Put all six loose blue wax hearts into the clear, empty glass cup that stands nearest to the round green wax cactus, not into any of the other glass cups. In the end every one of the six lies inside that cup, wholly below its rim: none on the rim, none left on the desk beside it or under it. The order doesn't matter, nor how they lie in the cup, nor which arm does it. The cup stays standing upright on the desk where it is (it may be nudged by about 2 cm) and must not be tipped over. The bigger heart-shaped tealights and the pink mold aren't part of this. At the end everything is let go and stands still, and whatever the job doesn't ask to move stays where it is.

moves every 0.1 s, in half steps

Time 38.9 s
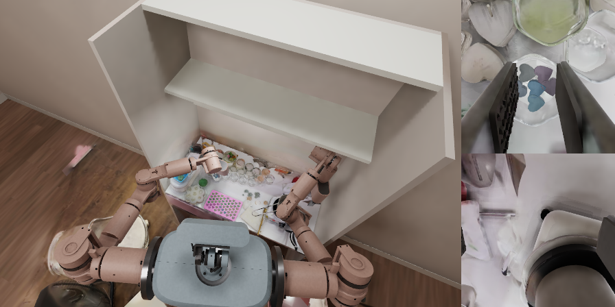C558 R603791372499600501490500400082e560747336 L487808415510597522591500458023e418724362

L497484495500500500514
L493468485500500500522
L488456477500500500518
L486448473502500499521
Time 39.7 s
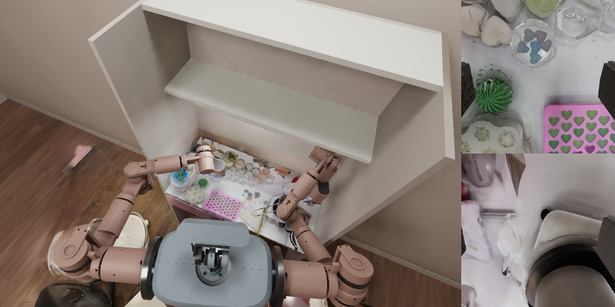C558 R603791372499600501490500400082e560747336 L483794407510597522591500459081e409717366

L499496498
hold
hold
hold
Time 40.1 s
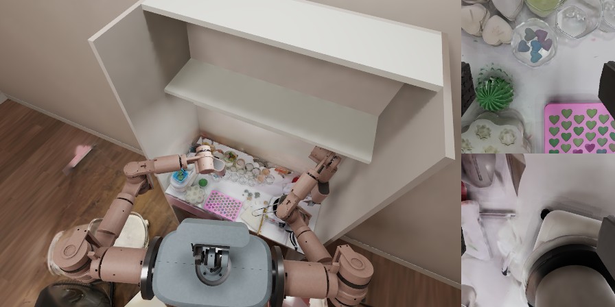C558 R603791372499600501490500400082e560747336 L483793407510597522591500459081e409717366

hold
hold
hold
hold
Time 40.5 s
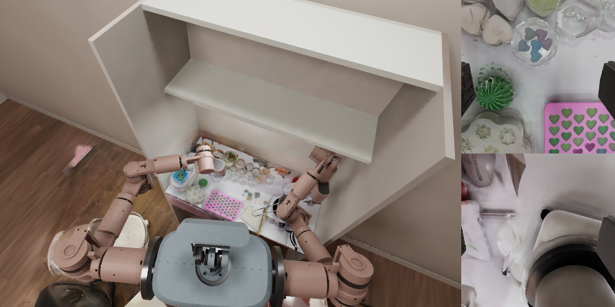C558 R603791372499600501490500400082e560747336 L483793407510597522591500459081e409716366

hold
hold
hold
hold
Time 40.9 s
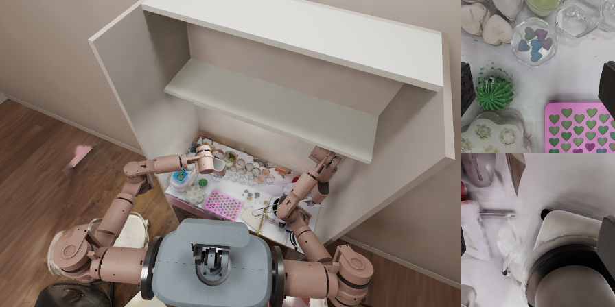C558 R603791372499600501490500400082e560747336 L483793407510597522591500458081e409716366

done
